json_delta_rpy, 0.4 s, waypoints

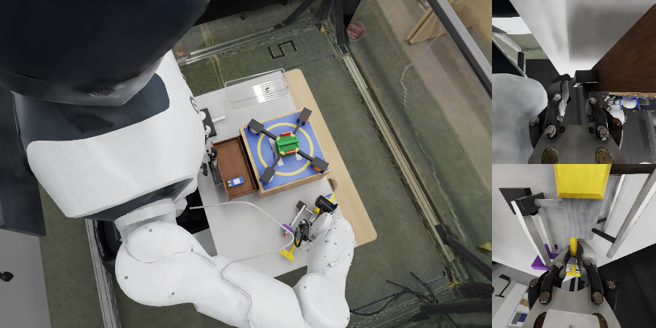R 357 -299 33, -9 10 -99, 58 -81 -13, 12. L 101 18 101, 10 -64 -76, 100 6 8, 23. Camera 145 -257 1072, 8 25 -96, 95 -32 0

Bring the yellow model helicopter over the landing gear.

{"right": {"position": {"x": -0.3, "y": 1.5, "z": 0.3}, "rotation": {"roll": 0.3, "pitch": 0.5, "yaw": 0.1}, "grip": 0.00}, "left": {"position": {"x": -0.1, "y": -0.1, "z": 0.2}, "rotation": {"roll": -0.1, "pitch": 0.0, "yaw": 0.0}, "grip": 0.20}}
